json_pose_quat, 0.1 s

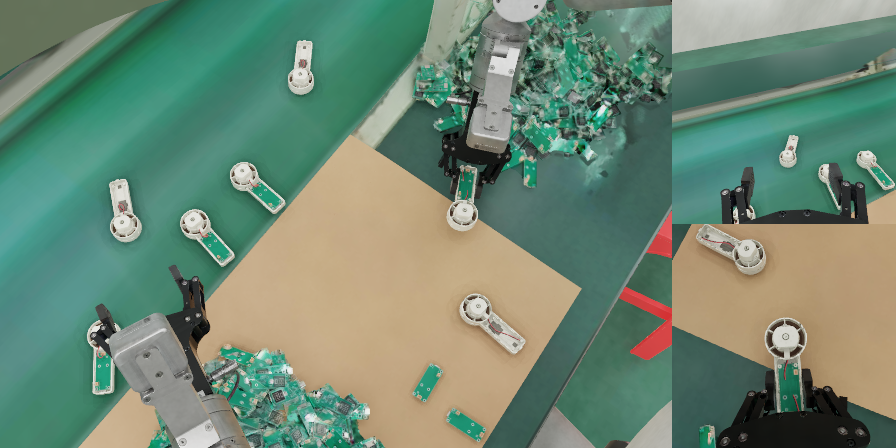R 381 -194 57, -36 45 -82, 79 61 -1, 25. L 467 219 215, 96 -15 -24, -16 -99 -2, 71. Camera 219 182 804, 29 -25 -92, -65 -76 0
{"right": {"position": [0.381, -0.194, 0.057], "rotation": [0.276, -0.420, -0.855, -0.129], "gripper": 0.025}, "left": {"position": [0.467, 0.219, 0.215], "rotation": [0.043, 0.785, -0.068, 0.614], "gripper": 0.071}}

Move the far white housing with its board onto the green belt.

{"right": {"position": [0.383, -0.194, 0.074], "rotation": [0.273, -0.420, -0.855, -0.133], "gripper": 0.013}}
